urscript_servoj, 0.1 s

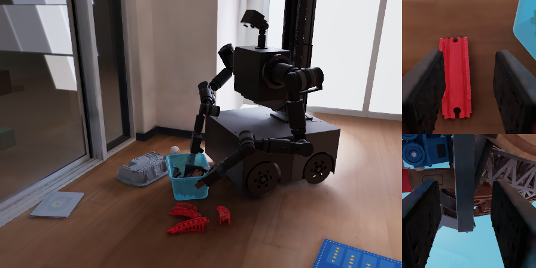R joints 149 -112 -10 48 53 -67 99, 395 1 140, 23 7 -97, 29 95 14, 28. L joints -82 -79 102 -108 -33 56 32, 459 313 174, 55 -48 -68, -65 -76 0, 27. Camera 944 1683 950, -32 -88 -34, -94 34 0
servoj([2.6035, -1.9506, -0.1691, 0.8457, 0.9305, -1.1667, 1.7230]) # right
rq_move(171) # right
servoj([-1.4329, -1.3825, 1.7756, -1.8854, -0.5696, 0.9804, 0.5649]) # left
rq_move(175) # left

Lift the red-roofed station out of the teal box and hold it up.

servoj([2.5847, -1.9748, -0.1892, 0.7730, 0.9445, -1.1258, 1.6871]) # right
rq_move(177) # right
servoj([-1.4300, -1.3846, 1.7807, -1.8849, -0.5650, 0.9860, 0.5618]) # left
rq_move(172) # left
